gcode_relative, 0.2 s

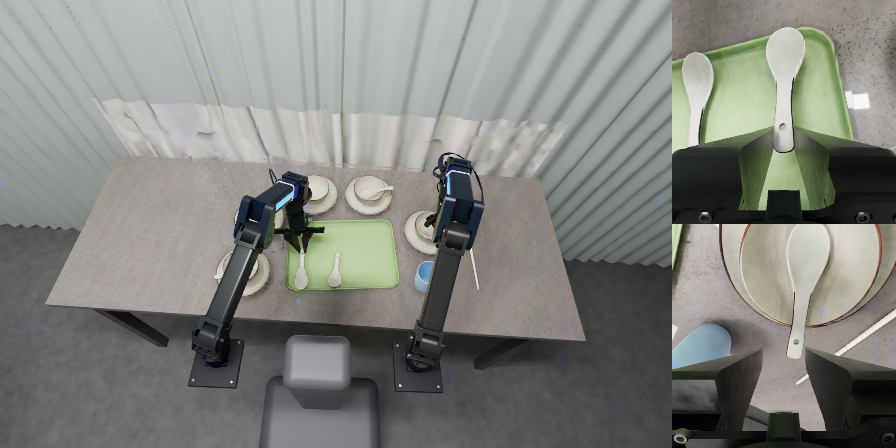R 412 -382 126, -25 -9 -96, 59 -81 -8, 35. L 356 74 57, -54 -15 -83, 7 97 -23, 16. Camera -196 -45 1143, 52 1 -85, 3 -100 1

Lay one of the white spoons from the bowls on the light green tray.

T1 G91 G1 X-0.4 Y-5.2 Z-1.2 A-0.4 B0.1 C-2.0 S35.7
T2 G91 G1 X0.0 Y0.4 Z0.3 A0.0 B0.0 C0.0 S0.0
